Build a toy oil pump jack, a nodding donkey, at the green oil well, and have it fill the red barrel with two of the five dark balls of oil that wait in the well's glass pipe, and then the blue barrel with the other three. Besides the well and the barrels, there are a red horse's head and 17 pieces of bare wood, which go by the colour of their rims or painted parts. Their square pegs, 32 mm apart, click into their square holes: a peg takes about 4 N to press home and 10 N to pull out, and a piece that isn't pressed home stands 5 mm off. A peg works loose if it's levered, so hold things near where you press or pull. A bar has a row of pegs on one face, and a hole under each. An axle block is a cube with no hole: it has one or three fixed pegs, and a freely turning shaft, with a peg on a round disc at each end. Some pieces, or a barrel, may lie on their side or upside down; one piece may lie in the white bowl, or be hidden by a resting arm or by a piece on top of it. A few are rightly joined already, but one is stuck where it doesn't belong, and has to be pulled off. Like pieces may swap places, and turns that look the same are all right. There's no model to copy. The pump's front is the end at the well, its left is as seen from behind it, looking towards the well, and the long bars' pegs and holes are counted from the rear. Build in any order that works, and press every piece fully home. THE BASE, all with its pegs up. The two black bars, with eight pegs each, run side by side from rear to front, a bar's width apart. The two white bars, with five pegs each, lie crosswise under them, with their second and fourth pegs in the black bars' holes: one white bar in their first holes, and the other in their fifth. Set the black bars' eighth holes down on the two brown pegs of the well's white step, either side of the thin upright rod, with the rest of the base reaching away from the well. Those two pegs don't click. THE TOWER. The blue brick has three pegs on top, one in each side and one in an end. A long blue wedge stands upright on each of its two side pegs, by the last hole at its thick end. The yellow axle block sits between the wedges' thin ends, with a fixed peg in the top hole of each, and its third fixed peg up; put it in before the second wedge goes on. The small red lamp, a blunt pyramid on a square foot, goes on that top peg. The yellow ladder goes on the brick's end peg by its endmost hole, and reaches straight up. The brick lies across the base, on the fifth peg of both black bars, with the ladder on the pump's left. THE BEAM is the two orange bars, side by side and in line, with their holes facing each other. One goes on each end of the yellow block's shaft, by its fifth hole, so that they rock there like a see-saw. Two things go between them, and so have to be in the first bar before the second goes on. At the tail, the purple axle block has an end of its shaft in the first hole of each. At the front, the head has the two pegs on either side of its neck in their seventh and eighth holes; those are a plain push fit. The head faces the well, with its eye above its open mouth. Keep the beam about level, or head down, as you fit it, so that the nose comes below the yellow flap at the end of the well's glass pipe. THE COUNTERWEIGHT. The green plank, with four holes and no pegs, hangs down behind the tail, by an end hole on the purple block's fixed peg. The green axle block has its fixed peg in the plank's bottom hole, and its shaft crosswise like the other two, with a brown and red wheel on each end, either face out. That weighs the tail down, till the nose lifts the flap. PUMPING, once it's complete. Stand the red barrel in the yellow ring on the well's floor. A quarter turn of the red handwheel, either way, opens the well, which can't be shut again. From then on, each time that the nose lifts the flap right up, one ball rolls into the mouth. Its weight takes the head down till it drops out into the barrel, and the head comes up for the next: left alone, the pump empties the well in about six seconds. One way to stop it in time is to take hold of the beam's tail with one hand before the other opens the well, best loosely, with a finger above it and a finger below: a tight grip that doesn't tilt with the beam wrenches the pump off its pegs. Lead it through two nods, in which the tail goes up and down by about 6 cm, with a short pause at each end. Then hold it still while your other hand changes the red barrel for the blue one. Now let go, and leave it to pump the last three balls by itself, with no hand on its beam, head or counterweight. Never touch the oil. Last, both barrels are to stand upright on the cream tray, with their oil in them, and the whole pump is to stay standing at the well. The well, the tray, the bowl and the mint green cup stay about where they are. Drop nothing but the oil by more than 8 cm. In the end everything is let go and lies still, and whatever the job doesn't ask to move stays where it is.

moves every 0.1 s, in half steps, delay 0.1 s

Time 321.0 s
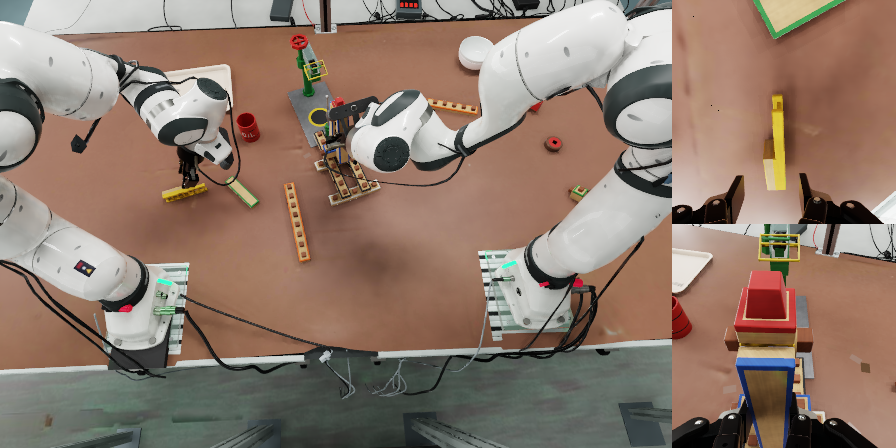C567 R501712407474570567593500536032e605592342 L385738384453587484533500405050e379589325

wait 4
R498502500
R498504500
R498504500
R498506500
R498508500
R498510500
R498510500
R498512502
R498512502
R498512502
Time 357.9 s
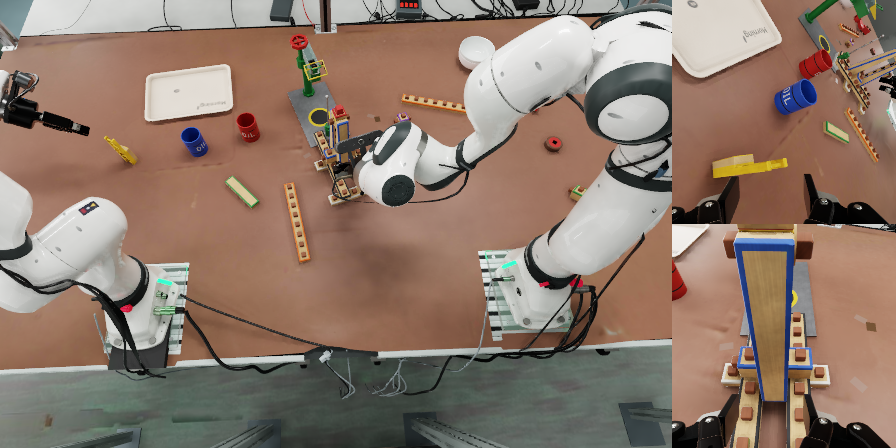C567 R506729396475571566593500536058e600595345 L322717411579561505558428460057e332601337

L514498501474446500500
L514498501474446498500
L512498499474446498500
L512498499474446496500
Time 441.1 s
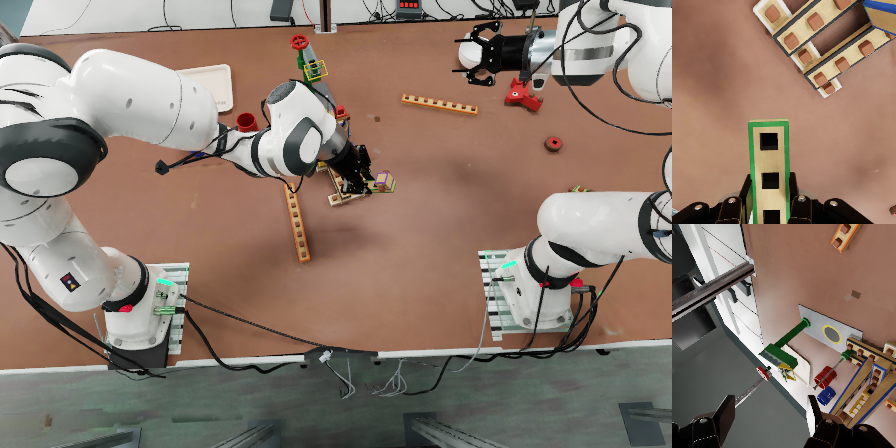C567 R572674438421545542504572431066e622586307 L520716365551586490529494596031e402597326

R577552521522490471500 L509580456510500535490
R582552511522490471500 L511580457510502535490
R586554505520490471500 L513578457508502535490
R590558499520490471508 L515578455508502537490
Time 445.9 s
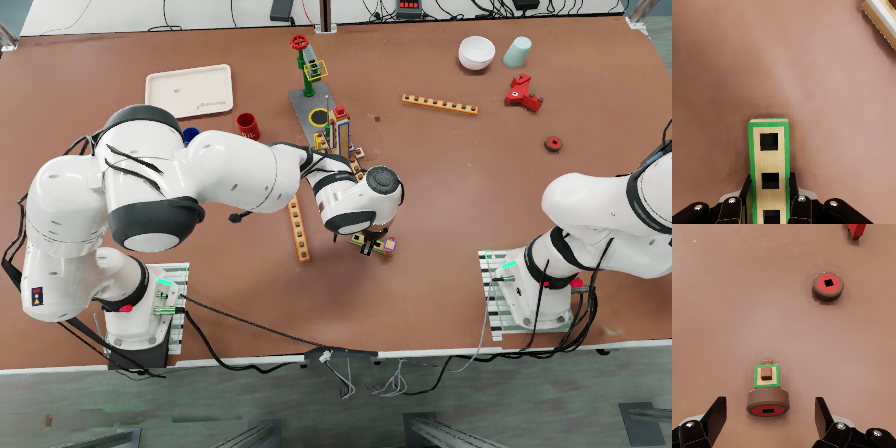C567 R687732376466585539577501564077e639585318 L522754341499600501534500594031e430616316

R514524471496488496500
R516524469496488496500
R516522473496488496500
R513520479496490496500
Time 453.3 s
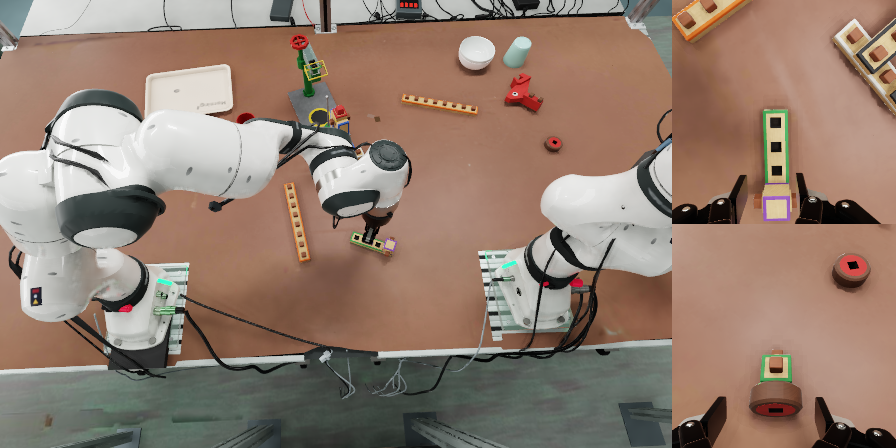C567 R684744375465586537573500569077e647587329 L522732341499600500534500594044e421606314

R508524506
R508524506
R508524506498496496500
R508522504498496496500
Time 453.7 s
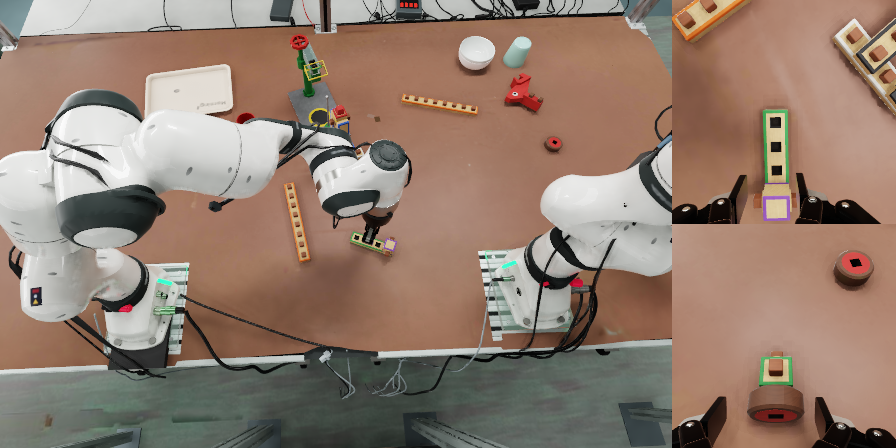C567 R684746376465586537573500568077e649588332 L522732341499600500534500594044e421606314

R508520502496496496500
R508516502
R510512501
R510510501
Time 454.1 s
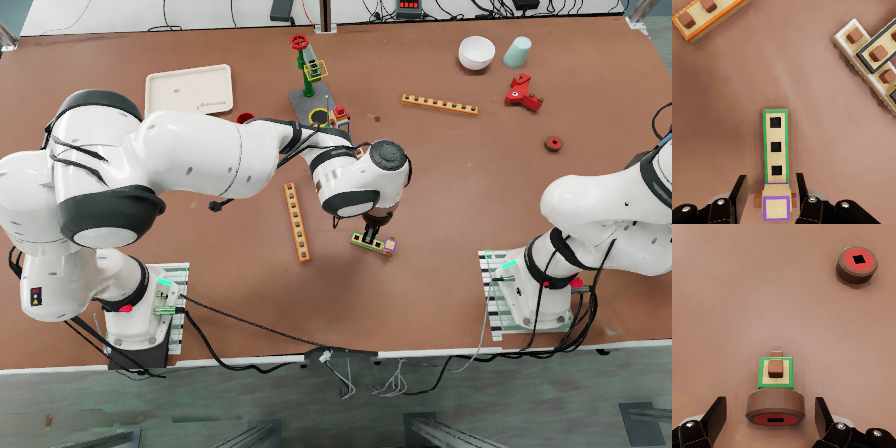C567 R683748376465587536573500569077e650588333 L522732341499600500534500594044e421606314

R512508501
R512508501
R510508501
R506508500
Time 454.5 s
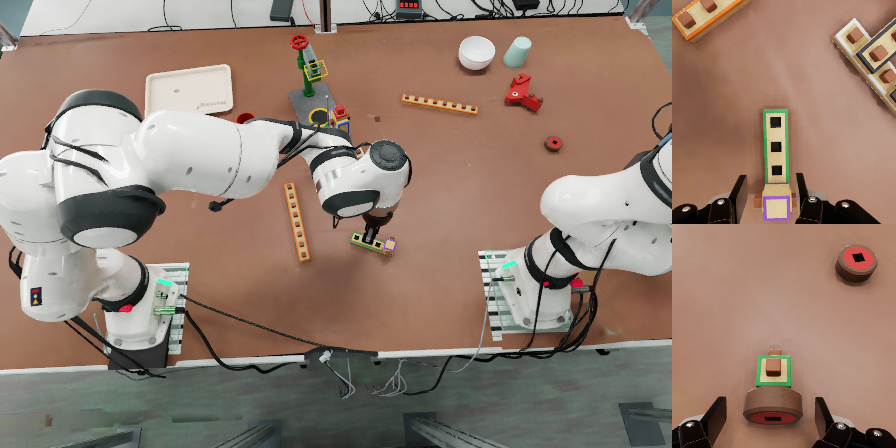C567 R684748376466587536572500569077e650589334 L522732341499600500534500594044e421606314

R502506498
hold
hold
hold
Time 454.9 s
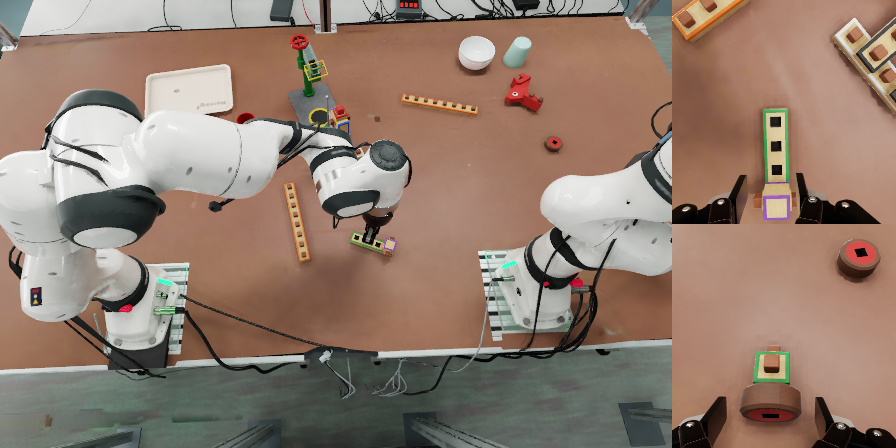C567 R684749376466587535572500570077e651589336 L522732341499600500534500594044e421606314

R500496502
R500496502
R500496502
R500496502
R500496500
R500496500
hold
R498496500502500500460
R498496500502500500460
R498496500502500500460
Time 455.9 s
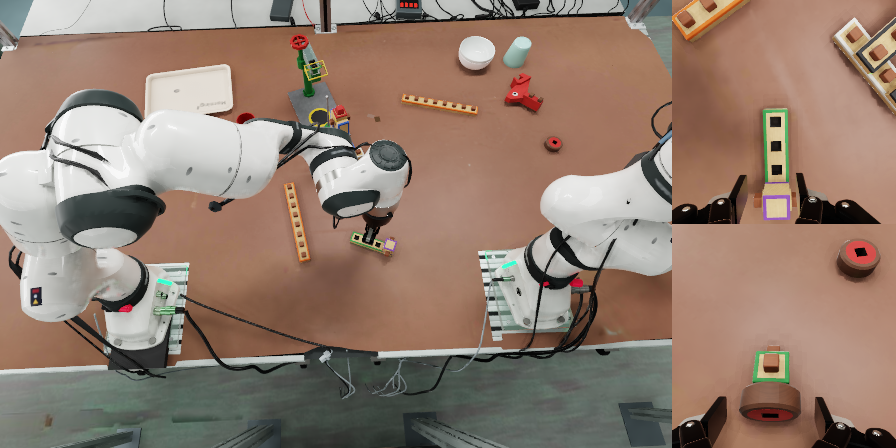C567 R685749376466587535572500570068e651589336 L522732341499600501534500594044e421606314

R498496500502500500460
R498496500502500500460
R498496500502500502460
R498496500502500502460
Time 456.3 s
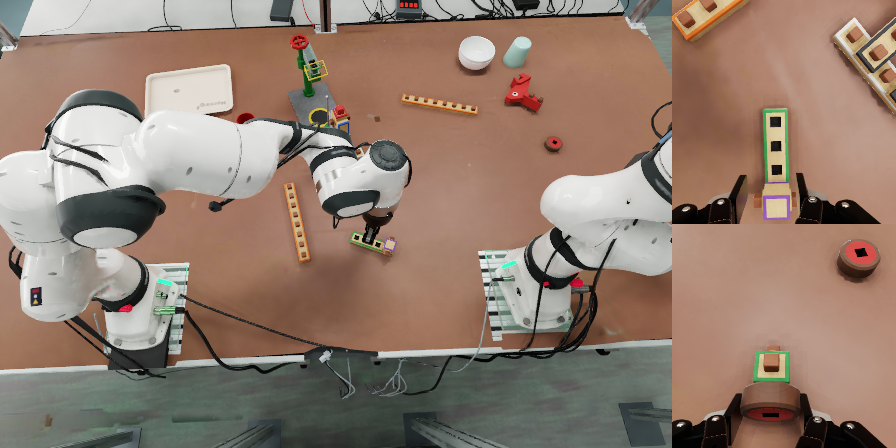C567 R685749376466587535572500570051e651589336 L522732341499600501534500594044e421606314

hold
hold
hold
hold
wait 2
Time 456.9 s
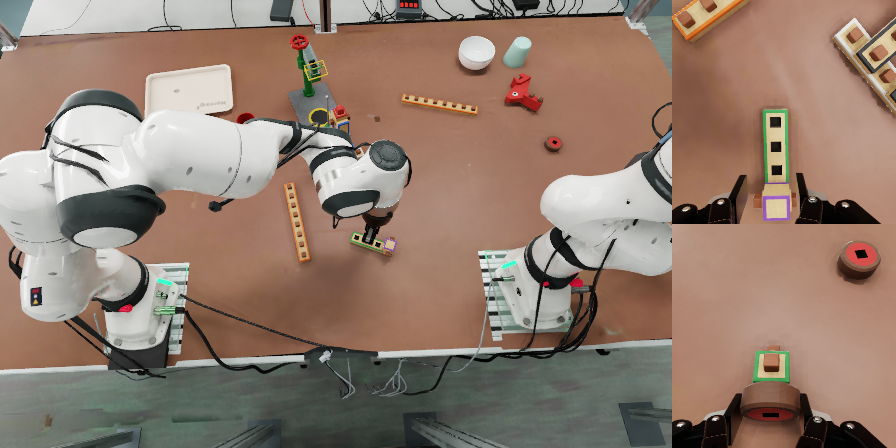C567 R684749376465587535572500570051e651589336 L522732341499600500534500594044e421606314

hold
hold
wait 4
R500492500
R500486498
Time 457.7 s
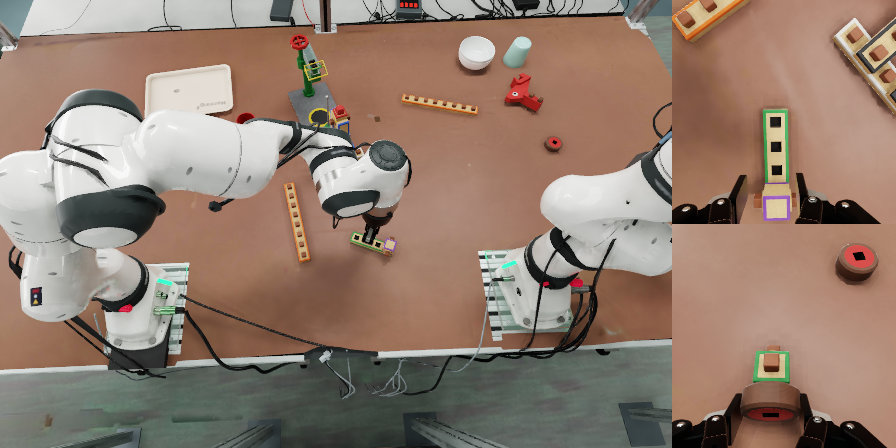C567 R684749376465587536572500570051e651589335 L522732341499600500534500594044e421606314

R500466498
R498450498
R496438508492502496490
R489434515490504491490
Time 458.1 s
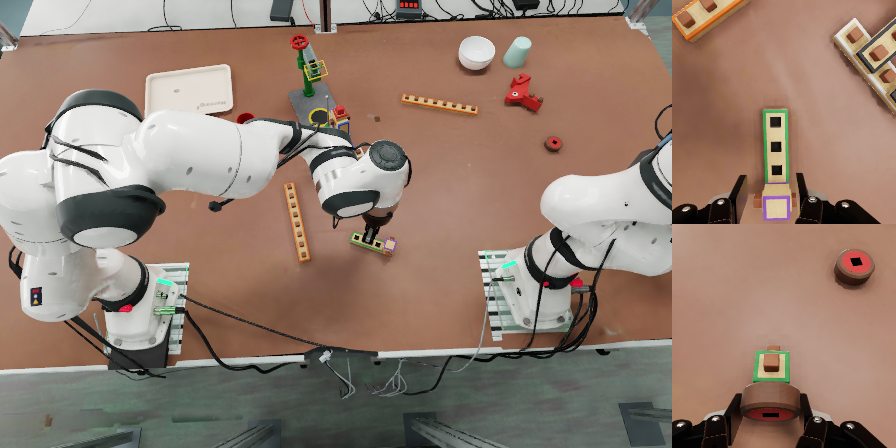C567 R686745376465587535571500571051e648588331 L522732341499600500534500594044e421606314

R482444529481504483490
R479456543473504474490
R479470553466504466490
R478480561464502462490
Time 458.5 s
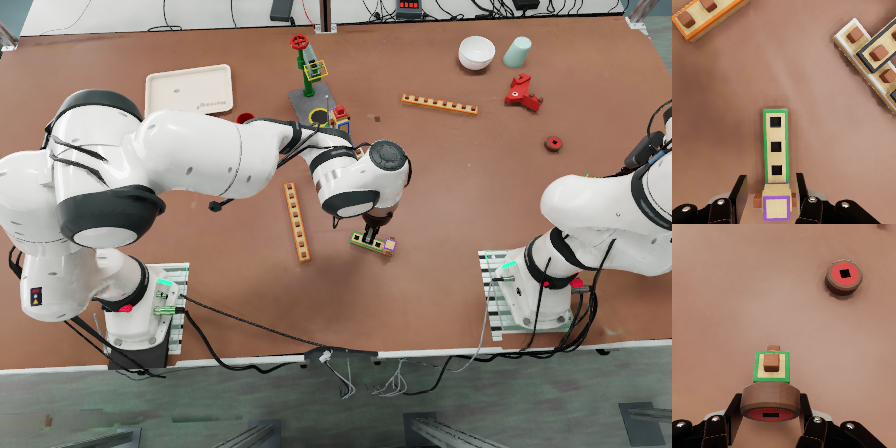C567 R685736380471592527571502570051e640586322 L522732341499600500534500594044e421606314

R480486563462502460490
R484490565462502460490
R488490563464502462490
R494488566466504462490
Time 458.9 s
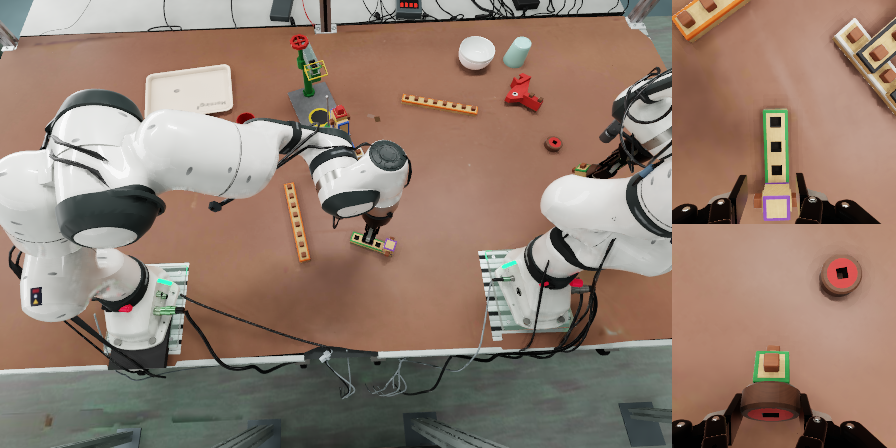C567 R682733389490599507572502570051e633585322 L522732341499600500534500594044e421606314

R498486570466504464490
R494490572464504466490
R491494578462502468490
R489502586462502470490
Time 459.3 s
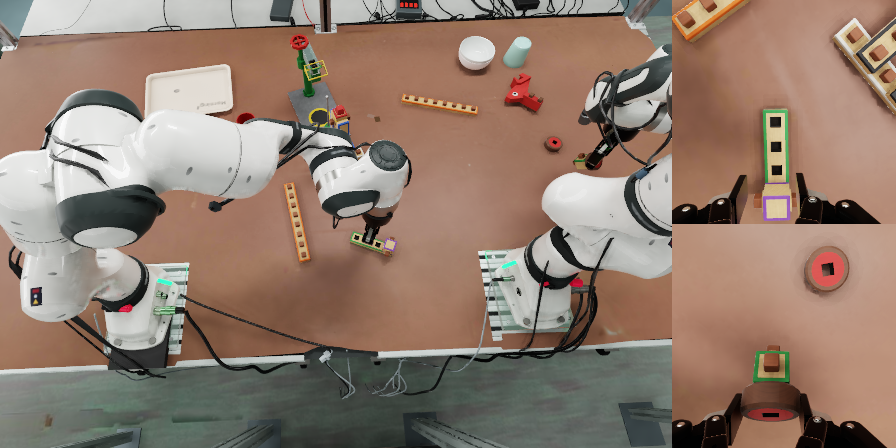C567 R681728396512599488573499568051e630585326 L522732341499600500534500594044e421606314

R485508591462502472490
R482514595464502472490
R476516599464502472490
R472520597465502474490
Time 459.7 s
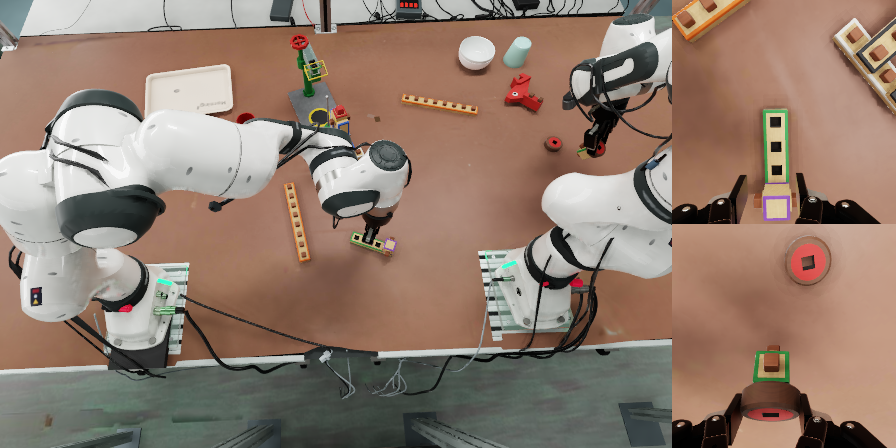C567 R682723404530590469574498567051e634587336 L522732341499600500534500594044e421606314

R471524580473500480490
R474528575477500485490
R476528563481500485490
R477526557481500485490
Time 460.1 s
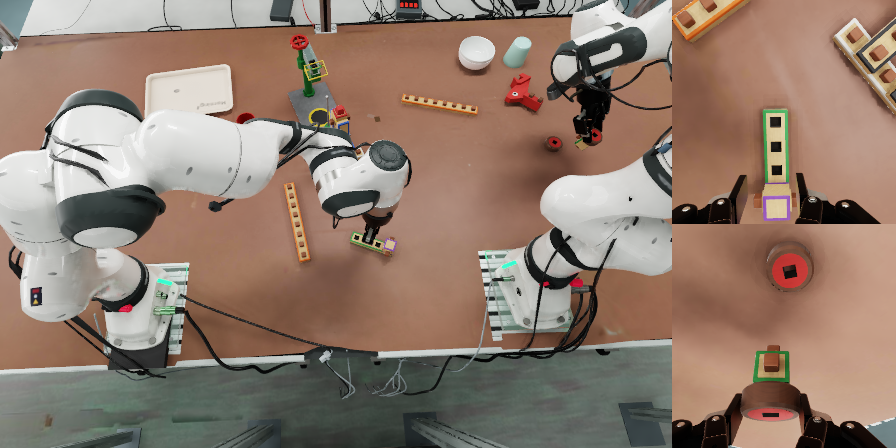C567 R681722412540581457575499567051e641591349 L522732341499600500534500594044e421606314

R475526555485498487490
R473532551487498489490
R473536549488498491490
R475538545488498491490
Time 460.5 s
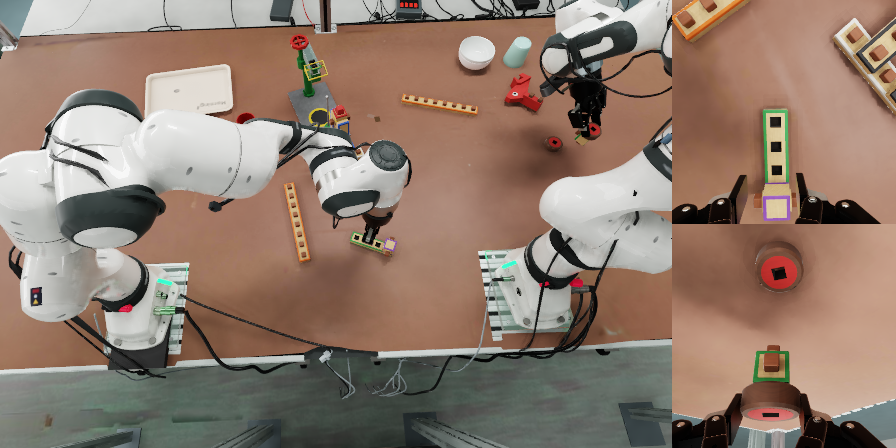C567 R680721416545574450575499566051e644595357 L522732341499600500534500594044e421606314

R478542539492498494490
R478546533494498498490
R478542527
R481536523
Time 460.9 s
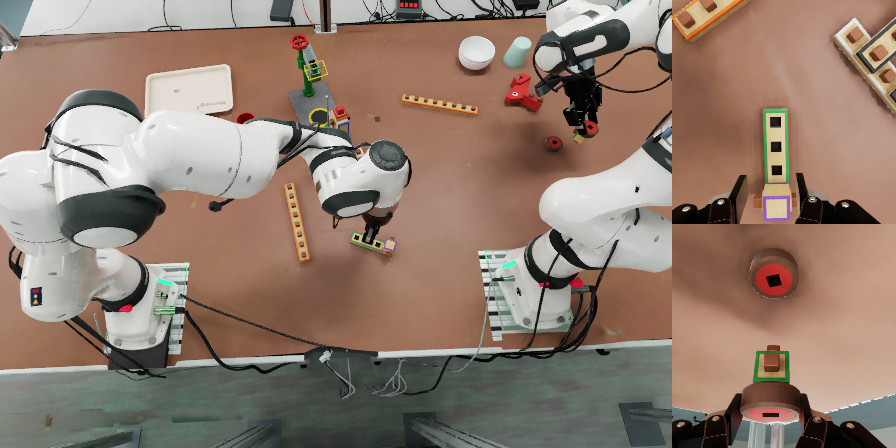C567 R680723418547571448575499566051e645598362 L522732341499600500534500594044e421606314

R481532523
R481530523
R481530521
R481530519
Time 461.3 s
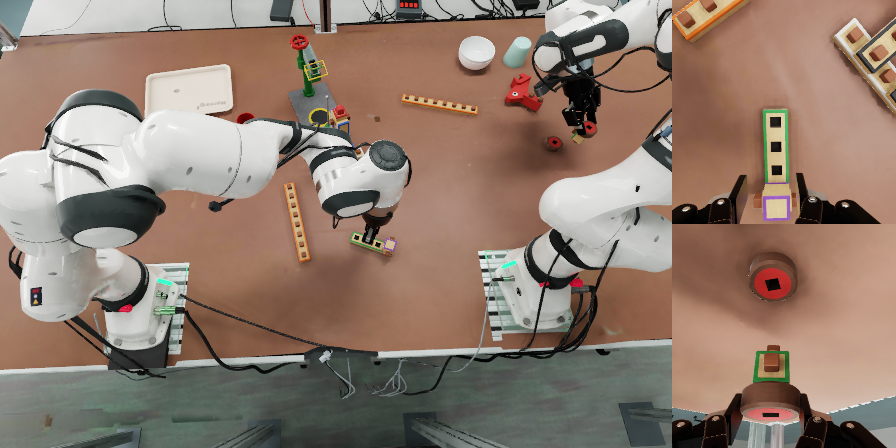C567 R679724419547571447575499566051e646599363 L522732341499600500534500594044e421606314

R485524511
R494514506
R500504502
R504496500
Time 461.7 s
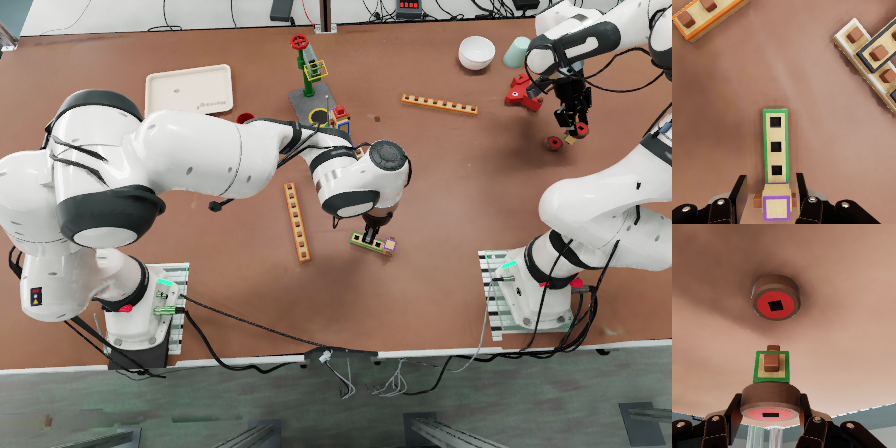C567 R677728421548570447574500567051e647602367 L522732341499600500534500594044e421606314

R504492498
R502492496
R500494496
R500494496
R500494496
R500494496
R500494496
R500494494
R498496496500496500490
R496500498
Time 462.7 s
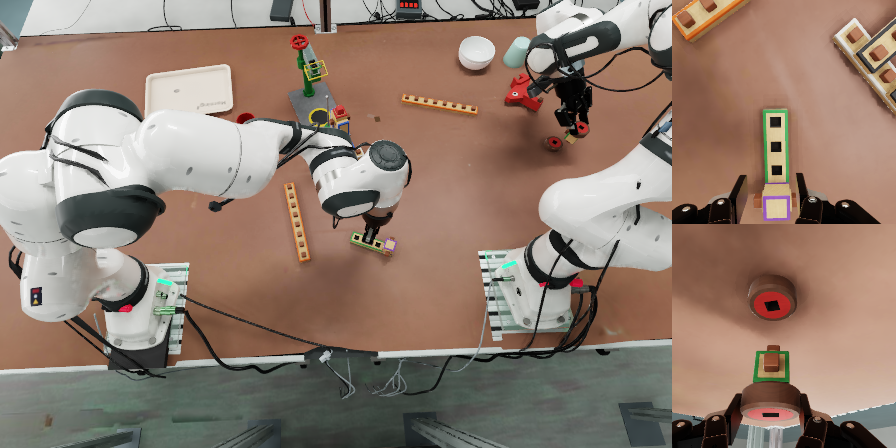C567 R677728422548570447575499567051e647602367 L522732341499600500534500594044e421606314

R492504502500490500490
R488508507500486500490
R483510513500482502490
R481514517502480502490
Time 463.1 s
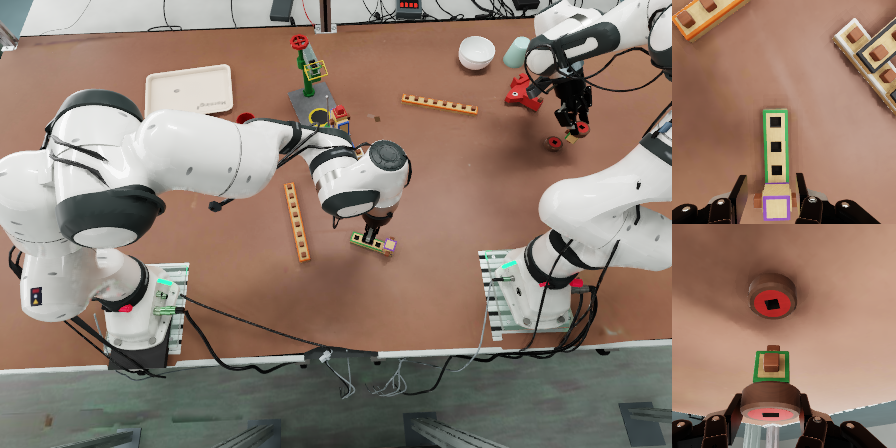C567 R677727422550570448573499569051e646602367 L522732341499600500534500594044e421606314

R481516519502480502490
R481518519502480502490
R481520517502482502490
R481520517502482504490
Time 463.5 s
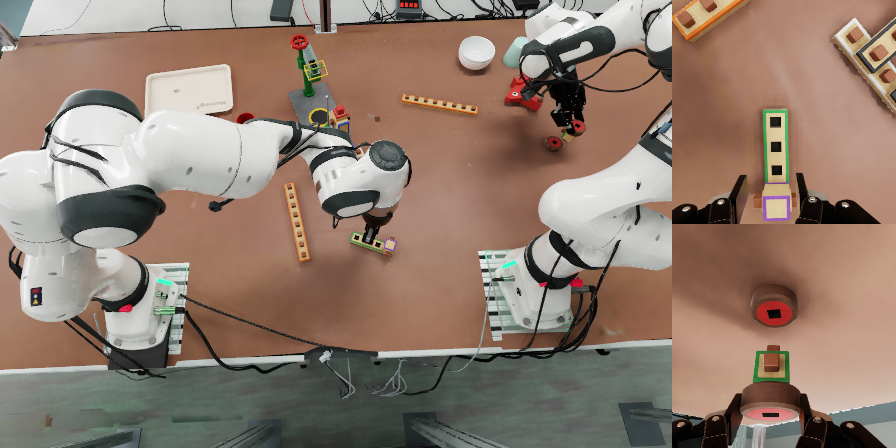C567 R675728424554569452567499574051e645602367 L522732341499600500534500594044e421606314

R485518515502484504490
R487520513502486504490
R487520513500488502490
R487522511500490502490
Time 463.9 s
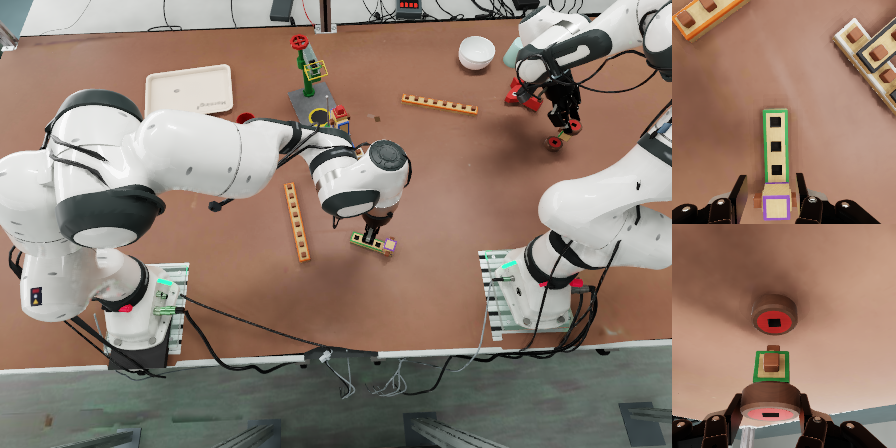C567 R674729425557569456562499578051e644602368 L522732341499600500534500594044e421606314

R489522509500492504490
R490522507502494504490
R492522508502496504490
R494520508
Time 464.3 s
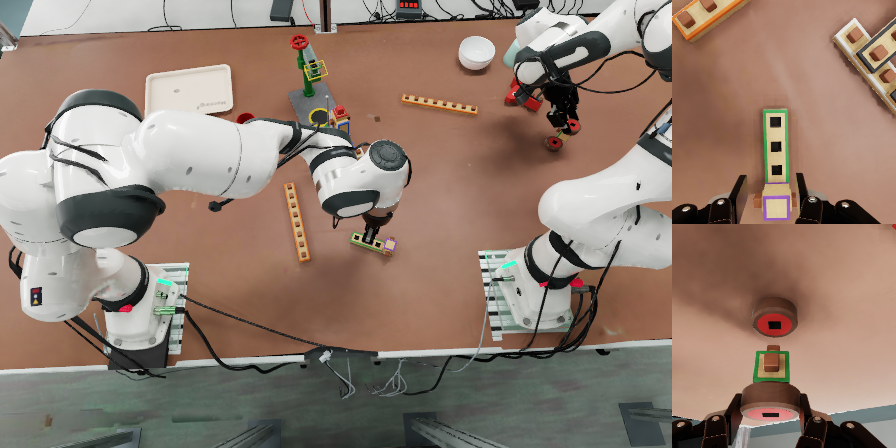C567 R673730426558569457560499580051e644602368 L522732341499600500534500594044e421606314

R494518508
R494518508
R494518506
R496514504
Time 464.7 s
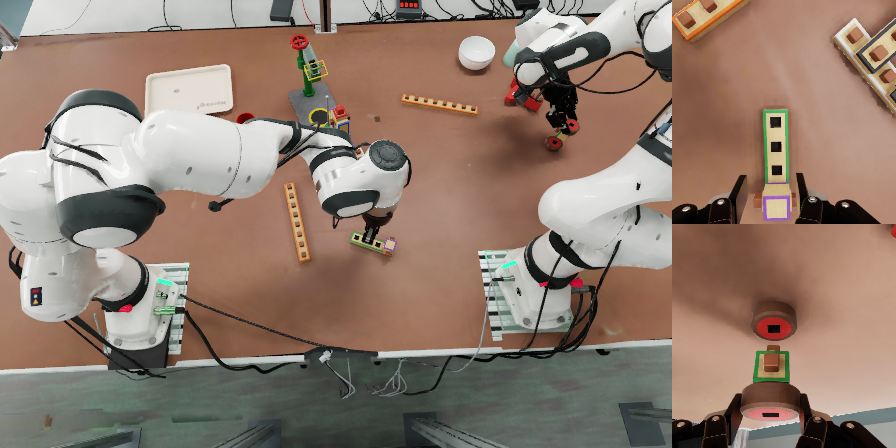C567 R673731426558570458560498580051e644602368 L522732341499600500534500594044e421606314

R498512502
R498508502
R500504502
hold
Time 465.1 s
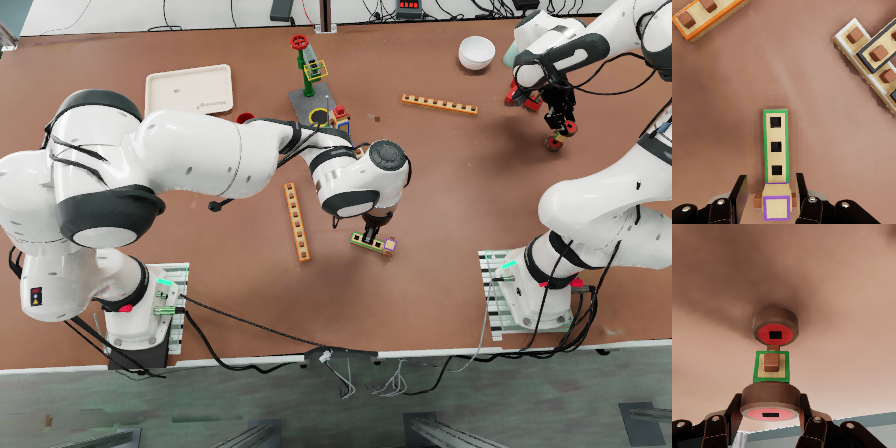C567 R672732426558570458559499581051e644602368 L522732341499600500534500594044e421606314

R500498504
R500498504
R500498504
R500498504
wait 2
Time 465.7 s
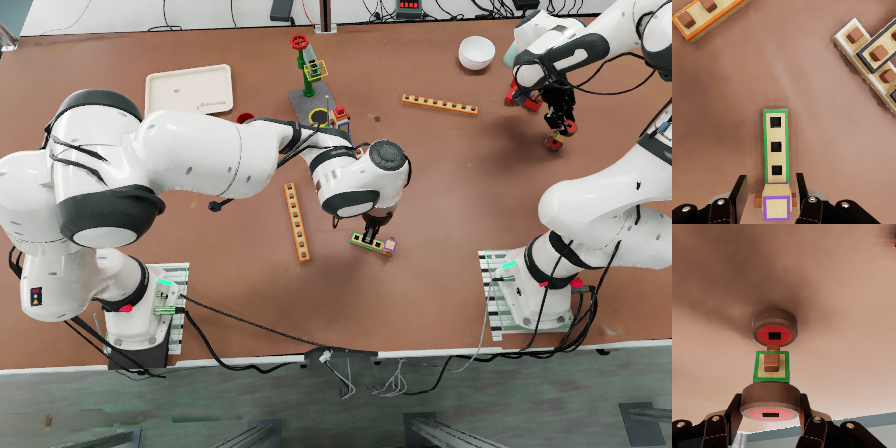C567 R672732427558570459559499581051e644602368 L522732341499600500534500594044e421606314

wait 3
R500502498
R500502498498498500490
hold
R500502500
R502502500
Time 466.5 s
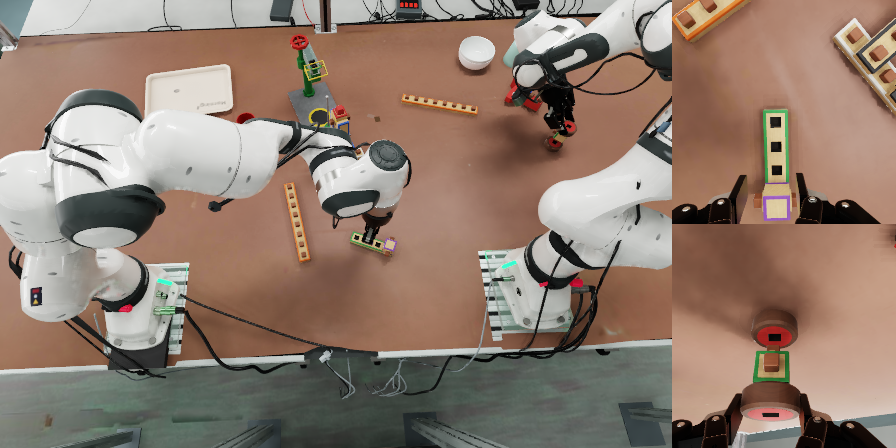C567 R672733427558570458559499581051e644603369 L522732341499600500534500594044e421606314

R502502500
R500502500
R500504500
hold
R500504502
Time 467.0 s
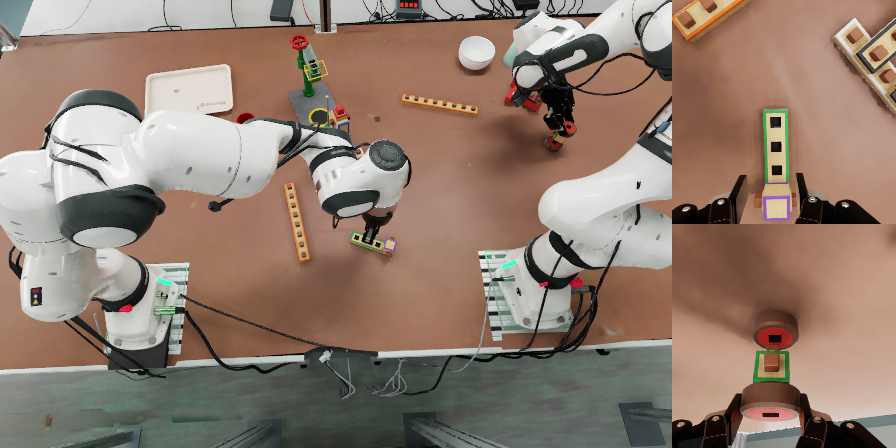C567 R672733426558570458559500581051e645603369 L522732341499600500534500594044e421606314

R500504502
R500504502
R500504502
R500504502
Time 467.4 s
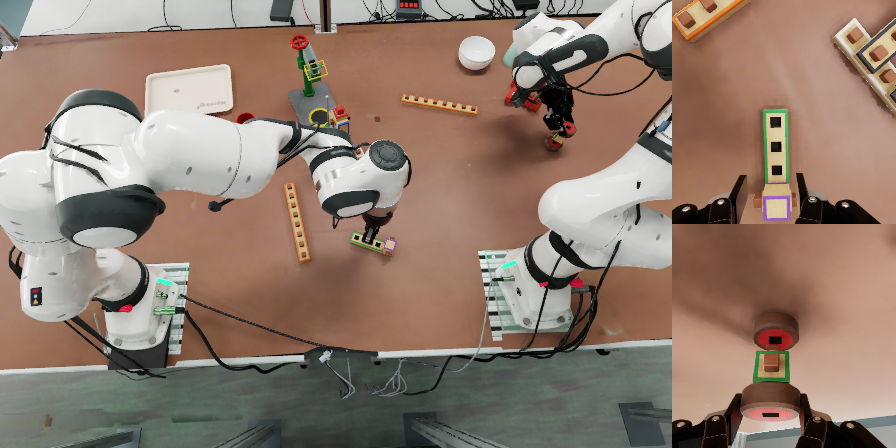C567 R672734426558570458559500581051e645603369 L522732341499600500534500594044e421606314

R500504502
R500504502
R500504502
R500504502
R500506502
R500506502
R500506502
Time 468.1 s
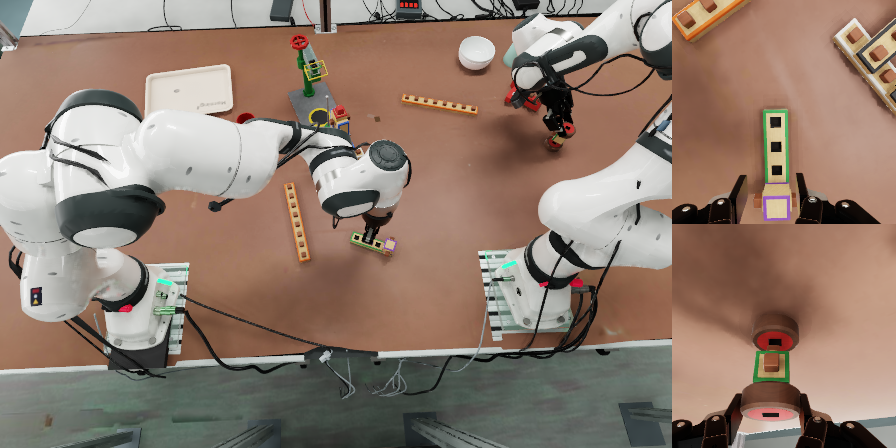C567 R672735426558570458558500581051e645604370 L522732341499600500534500594044e421606314

R500506502
R500506502
R500506502
R500506500
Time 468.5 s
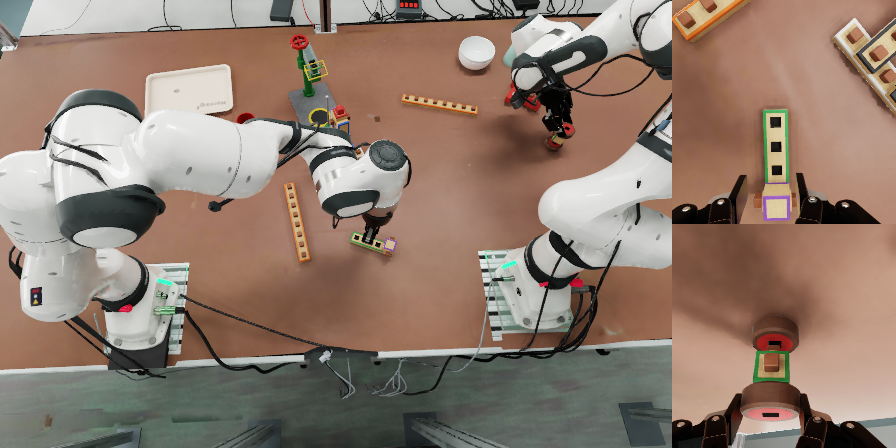C567 R672735426558570458558500581051e645604370 L522732341499600500534500594044e421606314

R502506500
R502506500
R502504500
R502504500
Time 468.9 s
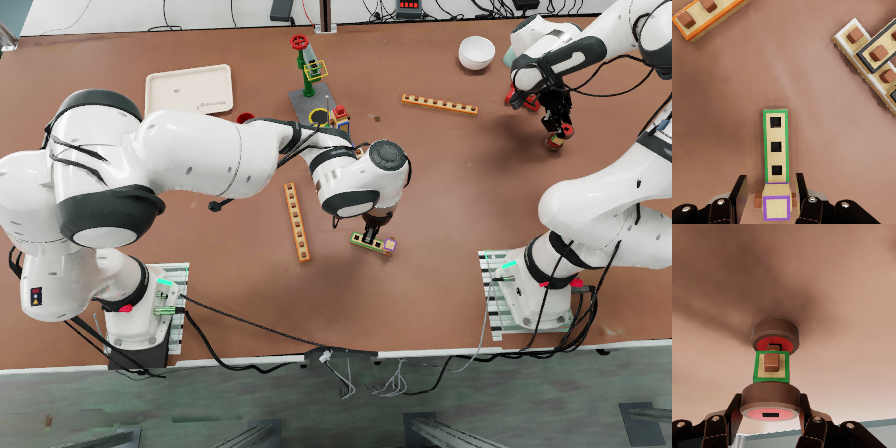C567 R672736426558570458558500581051e645604371 L522732341499600500534500594044e421606314

R502504500
R502506502
R502506500
R502506500
R502506500
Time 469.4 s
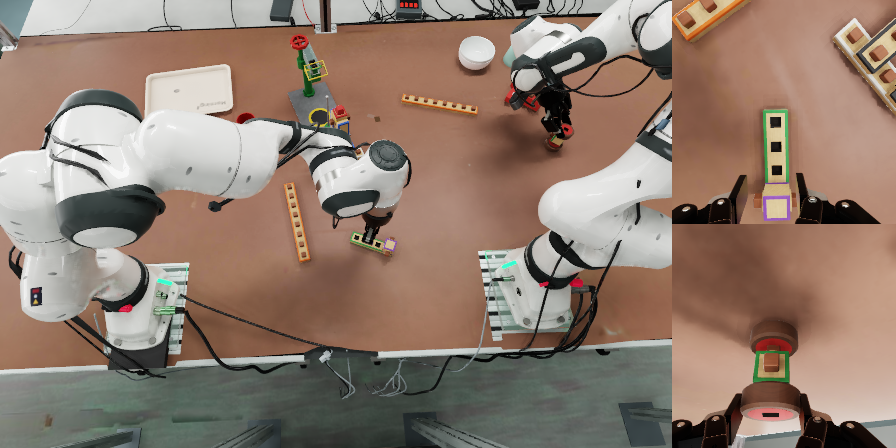C567 R672737427558570459558500581051e645605371 L522732341499600500534500594044e421606314

R500504500
R500504500
hold
hold
